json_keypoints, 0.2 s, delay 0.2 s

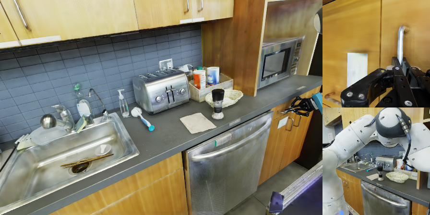R 406 -439 -104, 78 32 -54, 57 -1 82, 9. Camera -36 613 435, 83 -37 -42, -46 -88 -14
{"arm": {"points": [312.0, -477.5, -40.0, 397.5, -438.5, -116.1, 413.8, -438.9, -92.5]}}

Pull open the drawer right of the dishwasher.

{"arm": {"points": [247.6, -474.5, -28.7, 324.5, -435.4, -112.6, 338.1, -435.7, -97.9]}}
